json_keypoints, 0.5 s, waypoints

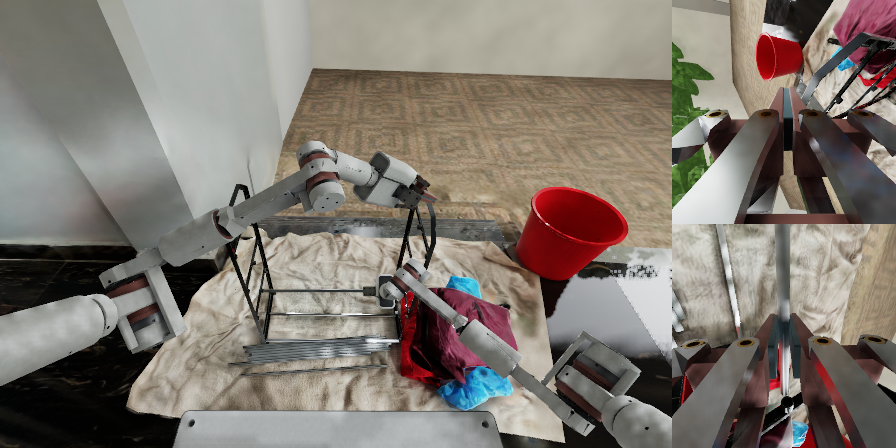R 680 -130 157, 55 -2 -84, 84 1 55, 9. L 628 -192 592, 39 -72 -57, -26 51 -82, 0. Base. Camera 113 1 1029, 71 0 -71, 0 -100 0
{"right": {"points": [614.6, -127.8, 257.5, 668.1, -130.3, 149.2, 692.1, -130.1, 164.8]}, "left": {"points": [581.2, -105.3, 660.3, 625.4, -186.9, 583.6, 630.6, -197.1, 600.0]}, "base": [0.0, 0.0, 0.000]}

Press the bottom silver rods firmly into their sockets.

{"right": {"points": [614.5, -127.9, 257.4, 669.3, -130.4, 149.9, 690.9, -130.2, 164.0]}, "left": {"points": [601.2, -110.4, 651.2, 646.0, -191.6, 574.4, 651.1, -201.9, 590.8]}}
